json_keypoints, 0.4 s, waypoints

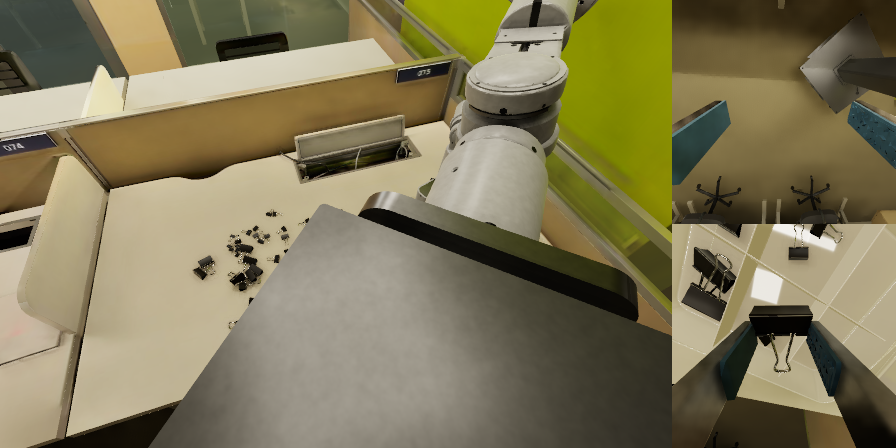R 51 -673 117, 1 1 -100, -50 -87 -1, 40. L 414 411 400, -4 -5 -100, -66 -75 6, 94. Base. Head -63 52. Camera 28 -58 861, 29 -53 -80, -89 -46 -2
{"right": {"points": [49.9, -673.7, 236.8, 65.8, -647.1, 117.1, 36.2, -698.9, 116.5]}, "left": {"points": [418.2, 416.9, 519.8, 375.9, 368.7, 403.4, 451.7, 453.6, 396.6]}, "base": [0.0, 0.0, 0.000], "head": [-1.100, 0.907]}

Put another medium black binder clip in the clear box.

{"right": {"points": [50.4, -671.6, 204.4, 62.7, -649.4, 84.7, 38.8, -691.9, 84.2]}, "left": {"points": [418.2, 417.0, 519.8, 376.0, 368.8, 403.4, 451.7, 453.8, 396.6]}, "base": [0.0, 0.0, 0.001]}
